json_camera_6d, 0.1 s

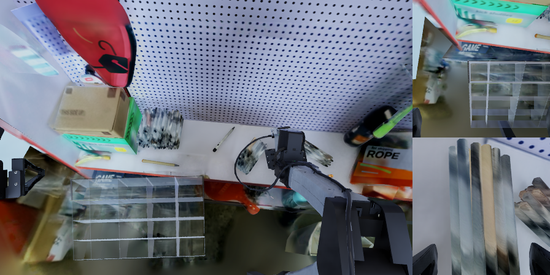R 283 57 741, 34 -12 93, 92 -18 -36, 76. L -396 77 424, -1 4 100, 100 -5 1, 98. Camera 706, 0 -48 -88
{"right": {"position": [0.283, 0.057, 0.741], "rotation": [-0.206, -0.977, -0.048, 0.917, -0.176, -0.357], "gripper": 0.076}, "left": {"position": [-0.396, 0.077, 0.424], "rotation": [-0.054, -0.998, 0.041, 0.998, -0.053, 0.014], "gripper": 0.098}}

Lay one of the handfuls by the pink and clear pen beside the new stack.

{"right": {"position": [0.289, 0.053, 0.746], "rotation": [-0.203, -0.978, -0.037, 0.908, -0.174, -0.380], "gripper": 0.075}, "left": {"position": [-0.396, 0.077, 0.424], "rotation": [-0.053, -0.998, 0.040, 0.999, -0.053, 0.013], "gripper": 0.098}}
